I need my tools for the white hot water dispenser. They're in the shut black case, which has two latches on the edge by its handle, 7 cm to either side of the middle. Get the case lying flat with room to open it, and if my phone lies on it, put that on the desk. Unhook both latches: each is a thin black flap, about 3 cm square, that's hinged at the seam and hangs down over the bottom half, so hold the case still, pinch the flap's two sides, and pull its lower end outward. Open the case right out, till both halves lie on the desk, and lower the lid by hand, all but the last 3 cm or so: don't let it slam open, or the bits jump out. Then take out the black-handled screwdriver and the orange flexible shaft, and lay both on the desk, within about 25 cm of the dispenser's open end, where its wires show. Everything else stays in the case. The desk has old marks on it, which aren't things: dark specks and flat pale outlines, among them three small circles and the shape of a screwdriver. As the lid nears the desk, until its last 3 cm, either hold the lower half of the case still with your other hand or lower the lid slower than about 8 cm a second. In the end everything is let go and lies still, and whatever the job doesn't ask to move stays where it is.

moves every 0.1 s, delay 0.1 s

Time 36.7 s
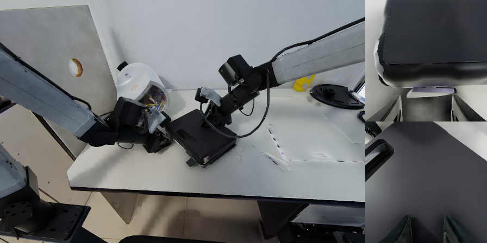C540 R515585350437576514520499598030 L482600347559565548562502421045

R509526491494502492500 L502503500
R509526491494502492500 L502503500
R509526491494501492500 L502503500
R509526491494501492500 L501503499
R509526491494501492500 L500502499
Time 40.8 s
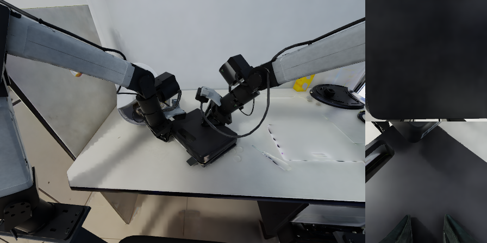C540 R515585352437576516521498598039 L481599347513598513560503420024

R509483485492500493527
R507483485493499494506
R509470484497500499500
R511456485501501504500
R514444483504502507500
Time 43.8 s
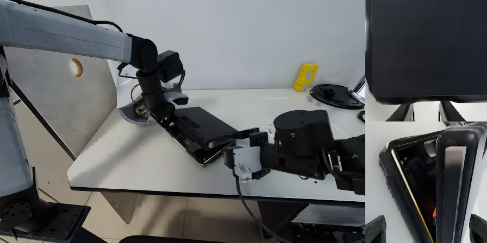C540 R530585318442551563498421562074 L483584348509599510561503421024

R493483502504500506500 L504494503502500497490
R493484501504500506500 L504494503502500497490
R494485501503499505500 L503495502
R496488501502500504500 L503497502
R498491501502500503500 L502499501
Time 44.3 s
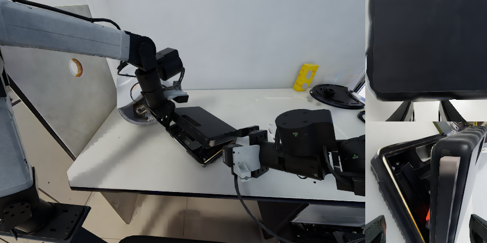C540 R528582318441548565500420559074 L483583348511599512561503421024

R498492501 L501501501
R498495501
hold
hold
hold
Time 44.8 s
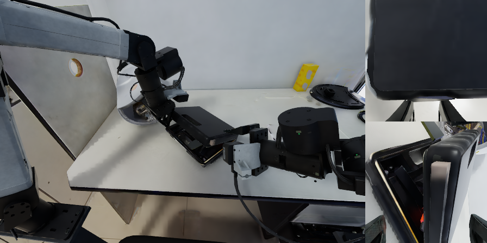C540 R528580319439545565502419558074 L484582348512599512561503421024

hold
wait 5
R491500509
R484500517
R479501522
R485503516
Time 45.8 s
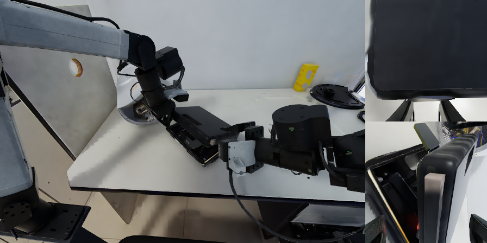C540 R525580321439545566502418558074 L484582348512598512561502421024

R489504513
R491504511
R490504512
R491505512
R492505510
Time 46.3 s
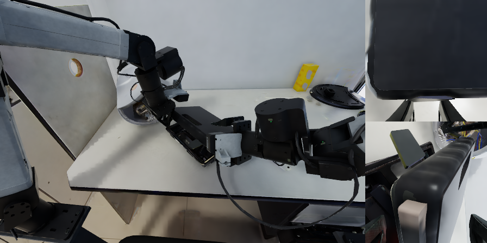C540 R520579326440544566503418557074 L484582348512598512561502421024

R493506509
R493506508
R493506508
R495506507
R497507505
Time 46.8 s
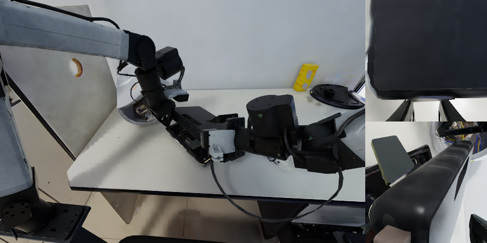C540 R517579329439544566503418557074 L484582348512598512561502421024

R499507504
R500507503
R500507502
R500507502
R500508502
R500506502
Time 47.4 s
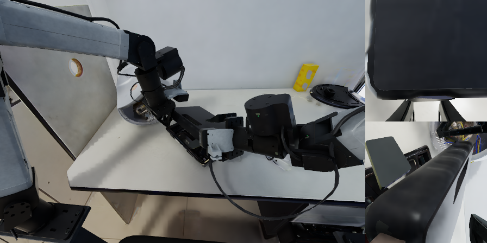C540 R516579330439544566503418557074 L484582348512598512561502421024

R500504501
hold
hold
hold
hold
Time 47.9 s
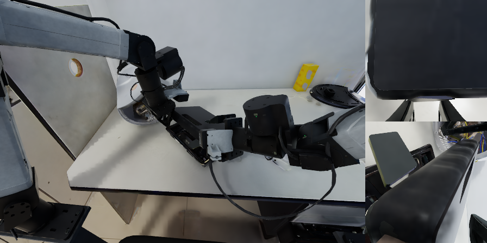C540 R516581330439545565502419558074 L484582348512598512561502421024

R500500500500500500482 L500501499500500501522
R500500500500500500482 L500501499500500501522
R500500500500500500489 L499501500500500501520
R500498501 L494502498499500503500
R500497501 L492504497499500504500
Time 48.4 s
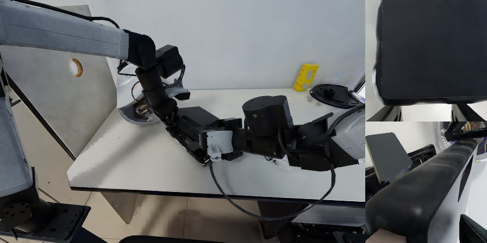C540 R516581330439546565501419559056 L486582349515598513561501421045

R501497501 L492503497499500504500
R500497501 L493503498499500504500
R500497501 L493503498499500503500
R500497501 L483499490501500500500
R500497501 L474494482504500497500
R500497501 L470490479505500495500
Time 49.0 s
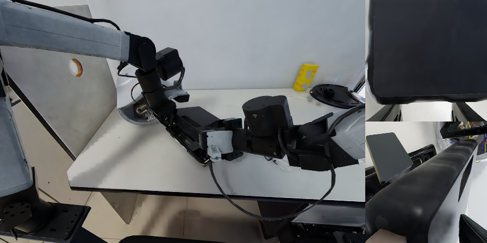C540 R516581330439546564501419559056 L483584347513599511561501421045

R503491503496504505500 L473477482511500487500
R507485505492508509500 L478471487516500480500
R511479508488513513500 L475473485519500477500
R514474510486516516500 L477473487520501475500
R517473512485518518500 L490478496516501480500
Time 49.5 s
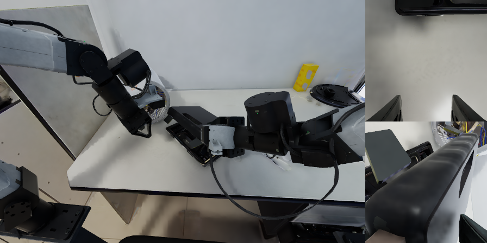C540 R518579330440547565509424564056 L468579335525594522562502422045

R518474513484519520500 L502484503510502486500
R519475513484519521500 L510490508506502492500
R520477514484519521500 L508496505503502495500
R521479514483519521500 L505498504503502496500
R522481514483518521500 L505497503502502496500
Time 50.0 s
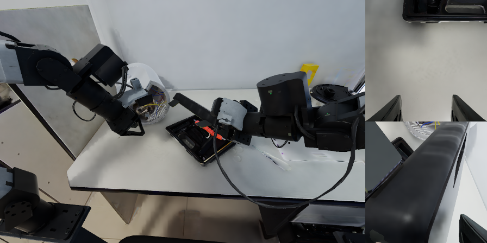C540 R524571335445547569538441571056 L466574334535588531562502422045

R523484513483517521500 L503498502502501497500
R523487512483516522500 L502498501
R523490511482515522500
R523492511482514522500
R523495510482512522500 L500498499
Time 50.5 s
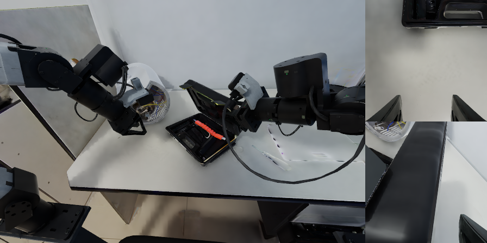C540 R534565342449546572566467568056 L467574335538587532562502421045

R522497509482512522500 L499498499
R521500509482511522500
R520503508482510522500
R519506509481510522500
R518509509481510522500
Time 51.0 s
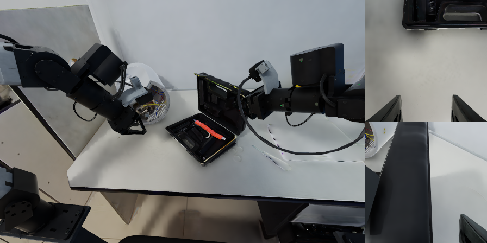C540 R544563350450546573582498557056 L467574335539586532562502421045

R515512509481509522500
R513515510482509522500
R511518510482509521500
R509518509483509520500
R507518507485508519500
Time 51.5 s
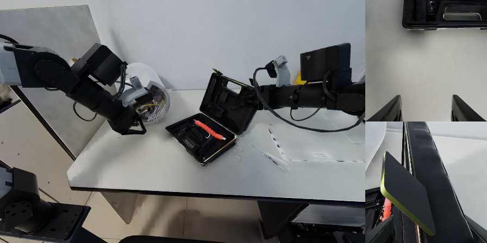C540 R553565357451547573587528540056 L467574335539586532562502421045

R506517506486508518500
R504518505487507517500
R504518503488507516500
R503518502489506515500
R503519501490506514500
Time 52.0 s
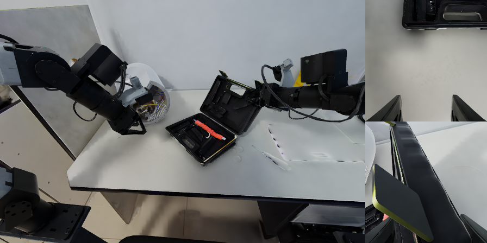C540 R558569361452547574584549523056 L467574335539586532562502421045

R503520501490506513500
R503522500490506513500
R502523499490506513500
R502523499490506513500
R502524498489506513500
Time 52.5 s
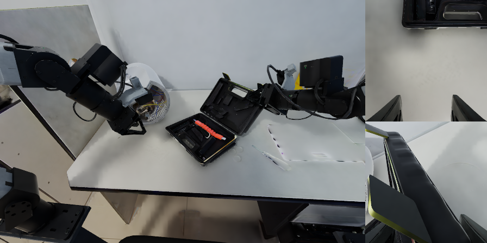C540 R561573365453546576577563509056 L467574335538587532562502421045

R502525497489506513500
R501525497489507513500
R501526496489507513500
R501527496489507512500
R501527496490507512500
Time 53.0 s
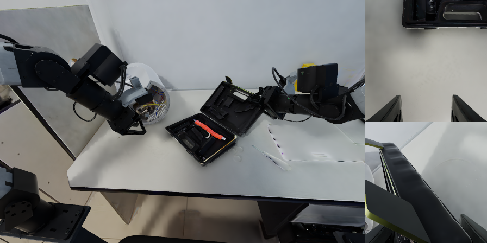C540 R563577367455546577567574495056 L467574335538587532562502421045

R501526496490507512500
R501526495490507513500
R500525495490507513500
R500526495491507513500
R500526495491507513500
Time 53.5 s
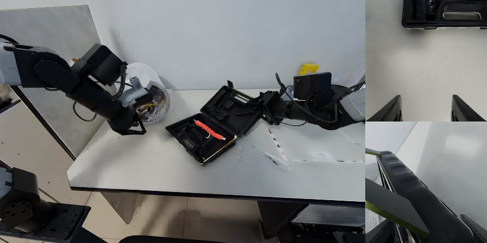C540 R565584369457546578554582482056 L467574335538587532562502421045

R500525495491507513500
R500523495491507513500
R499522495492507513500
R502517487494505510500
R504512480496502506500
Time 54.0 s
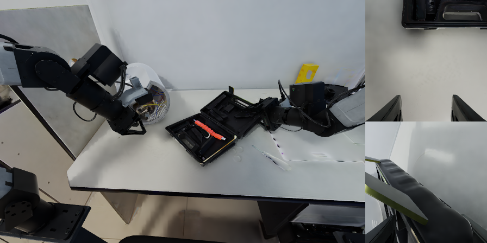C540 R566591369458547578540586469056 L467574335538587532562502421045

R506507474498500504500
R508502473
R508495474
R508495477
R506495481
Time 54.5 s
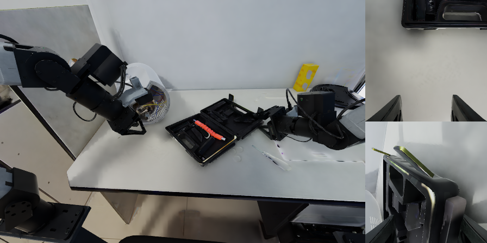C540 R569594361458548577536587466056 L467574335538587532562502421045

R503499485
R503504484
R503506484498498499500
R504507482497499499500
R504506483497499499500
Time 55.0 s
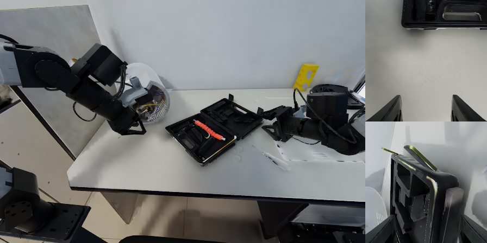C540 R571591357457545578535588468056 L467574335538587532562502421045

R504506483498498499500
R504507483497498499500
R503509485497498499500
R501508488497498498500
R500508490498498498500
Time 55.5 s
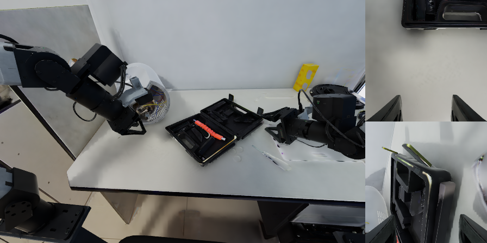C540 R573591355457545578534588468056 L467574335538587532562502421045

R500508490497498498500
R500508490497498498500
R500508490497498498500
R500508491497499498500
R500507493
R500505496
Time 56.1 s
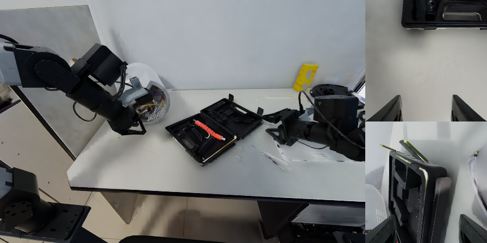C540 R573591353457546578535588468056 L467574335538587532562502421045

R501503498
R501502499
hold
hold
hold
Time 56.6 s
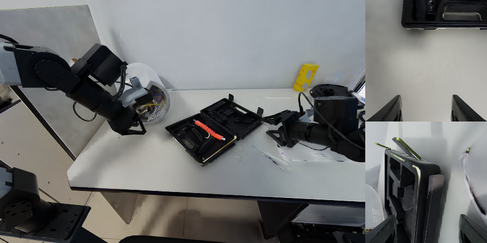C540 R573593352457548577536587466056 L467574335538587532562502421045

hold
R502493496 L509502502494495502479
R505487493 L517503504488489503479
R506482490 L525504507484484504488
R506482489 L529501507484480503500
R507487486 L528500506485478503500
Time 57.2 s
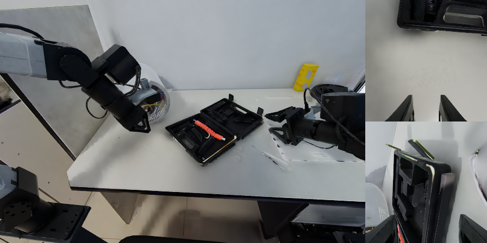C540 R574587351457545578535588469056 L472576337532591525568496427025

R507491484496499500500 L527501505484476504500
R506493482496499499500 L526503505485474505500
R506495481495498499500 L525504505486473506500
R505495480495498499500 L524505503487473507500
R505495480495499499500 L523506503488472507500
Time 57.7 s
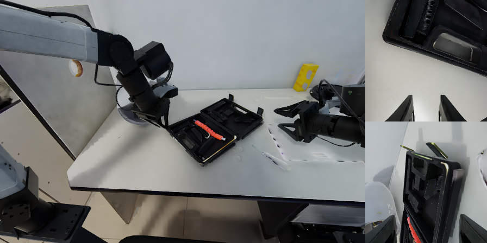C540 R577578346457544579535589470056 L484578341523596516585488449024

R504496479495499500500 L523506504489472507500
R504496479494499500500 L522507504490471508500
R505497479494499500500 L522507504491471508500
R505496479494499499500 L522508504491470508500
R505495480495499499500 L521509503492470507500
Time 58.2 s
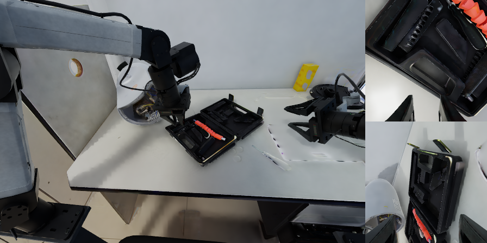C540 R579572339457543579535589470056 L496579345514598510597488480024

R505494480495499499500 L521509503493469507500
R503498487496499500500 L520510502494469506500
R501501493496499500500 L520510502495470506500
R499502499497499500500 L510509500496477506500
L507509500497479505500
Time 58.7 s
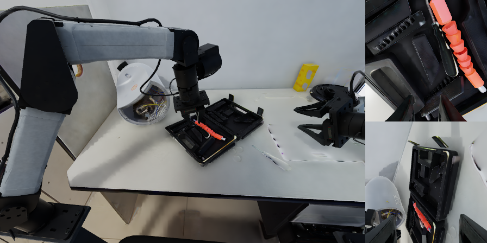C540 R581569333457545578535588469056 L508582348510599508598489514024

R498498502 L505509499498480505500
R498497502 L509508501498481504500
R499496502 L506508500499486504500
R499494503 L503509498498488504500
R499494503 L500509498498489505500
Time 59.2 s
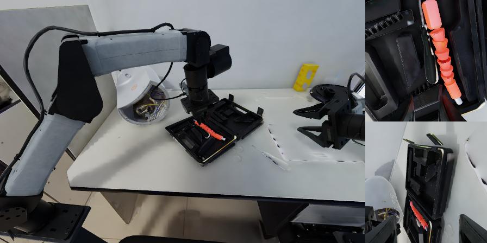C540 R581570333457547577536587467056 L513583350509599508593488534024

R499496502 L503508500499489504500
L504509500499490503500
L502511498499490504500
L502510498499490504500
L501509499499492504500
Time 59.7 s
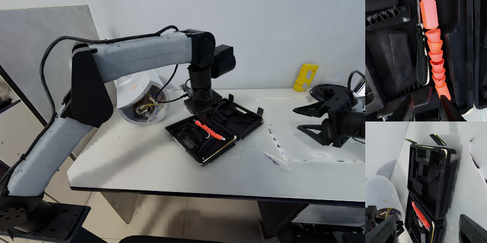C540 R581570333457546577535588467056 L516583351510599509589487545024

L498509498499494504500
L495509497499497505500
L494509497499498505500
L494509497499499505500
L494509497500499505500
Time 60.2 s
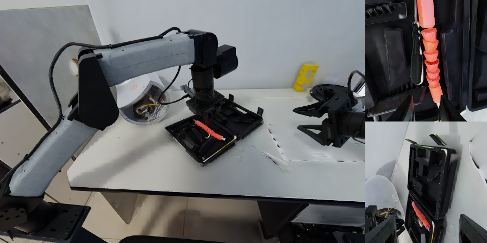C540 R581570333457546577535588467056 L517583351510599509586487549024

L495508497500499505500
L496507498500499504500
L497505499
hold
L501496502
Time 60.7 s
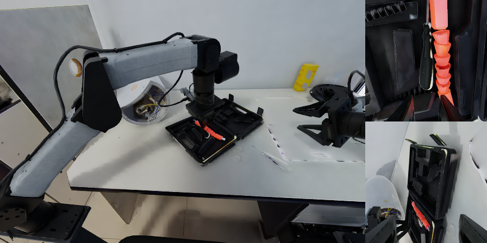C540 R581569333457546577535588467056 L516587350504600508586492550024

L502495502
L501497501
hold
hold
hold
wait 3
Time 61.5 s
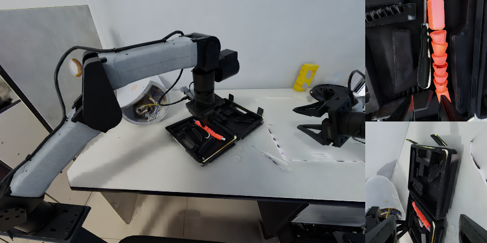C540 R581569333457546577535588468056 L516585350505599509586491550024

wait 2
L501498501
L501498501
L501498501
L501498500
hold
L503508496499502500500
L504517493498504502500
L504516492498504502500
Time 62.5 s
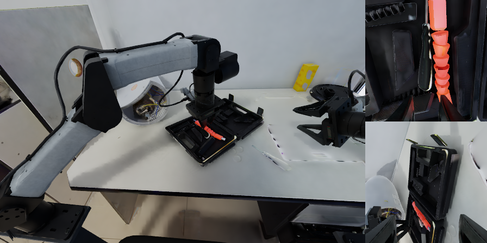C540 R581569333457546577535588468056 L516587350504600509586492550024

L506516494499504500500
L505522495499503501500
L504523496499503501500
L506512499
L507510499500503498500
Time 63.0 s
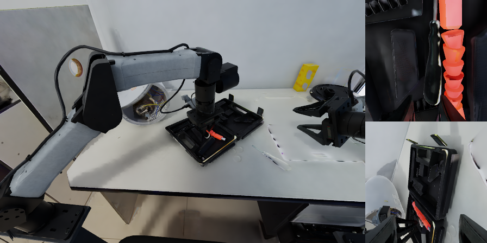C540 R581569333457546577535588468056 L516594349502600507587495549024

L505510499
L504511498
L504510498
L502509497
L502509497
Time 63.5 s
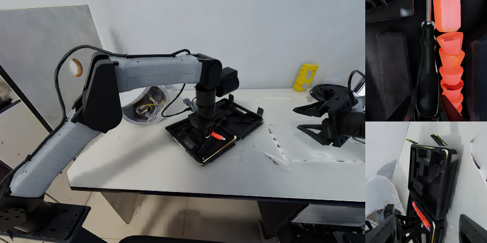C540 R581569333457546577535588468056 L517597349503600508587493549024

L502509497
L502509497
L502509497
L502509497
L502509497
L502509497
L502509497
L502509497
L502509497499502501476
L502509497499502501476
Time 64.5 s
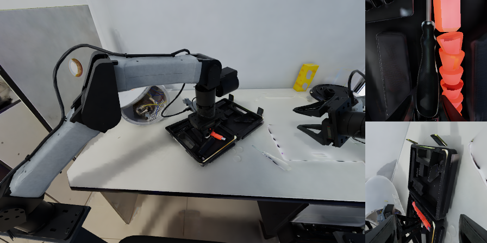C540 R581569333457546577535588468056 L517597349504600508587493549021

L501509497499502501482
L501508497499502501483
L501508497499502501483
L501508497
L500508497
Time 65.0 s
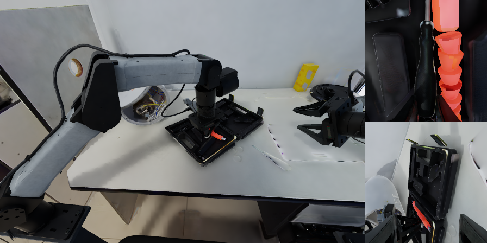C540 R581569333457546577535588468056 L517597349504600509587492548018

L500508497
L500508497
L500508497
L500508497
L500508497
L500508497
L501505497498501501514
L503503497498501501506
L503505497
L500506497
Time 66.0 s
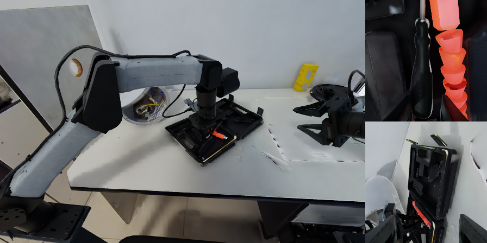C540 R581569333457546577535588468056 L518598349504600508588492547026

L499500498
L498498499
L498498499
L498498499
L498498499
L498498499
L498498499
L498498498
L498498499
L498498499
L498498499
L498498499
L498498499
L498498499
L498498499
L498498499
L498498499
L498499499
hold
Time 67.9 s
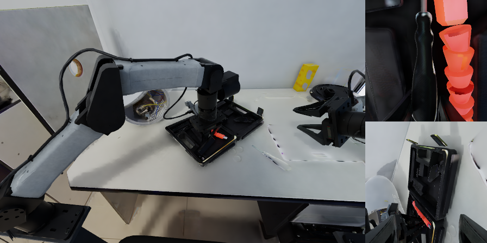C540 R581569333457546577535588468056 L518600348504600507588494547024

hold
hold
hold
hold
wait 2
L500499501501499500476
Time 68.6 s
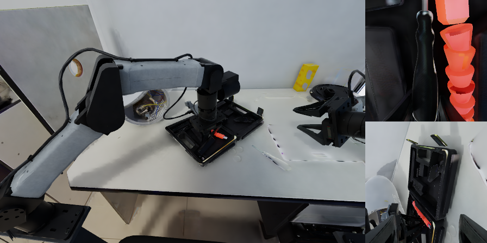C540 R581569333457546577535588468056 L518600348504600507588494547024

L500500500501499500476
L502500501501499500482
L502500501501499500482
L502500501501499500482
L502499501
